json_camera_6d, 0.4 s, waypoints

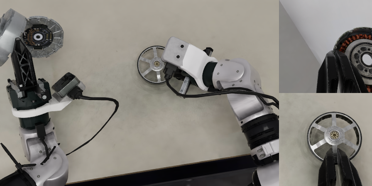R 65 -51 738, -66 -15 74, 38 -91 15, 7. L -186 -73 535, -10 -94 -32, -49 -24 84, 3. Camera 692, 0 -43 -90
{"right": {"position": [0.065, -0.051, 0.738], "rotation": [-0.650, -0.382, -0.657, 0.380, -0.912, 0.155], "gripper": 0.007}, "left": {"position": [-0.186, -0.073, 0.535], "rotation": [0.865, -0.245, 0.437, -0.491, -0.236, 0.839], "gripper": 0.003}}

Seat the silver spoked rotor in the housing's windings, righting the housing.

{"right": {"position": [0.065, -0.051, 0.738], "rotation": [-0.650, -0.382, -0.657, 0.380, -0.912, 0.154], "gripper": 0.000}, "left": {"position": [-0.164, -0.042, 0.514], "rotation": [0.721, -0.216, 0.659, -0.673, -0.444, 0.591], "gripper": 0.000}}
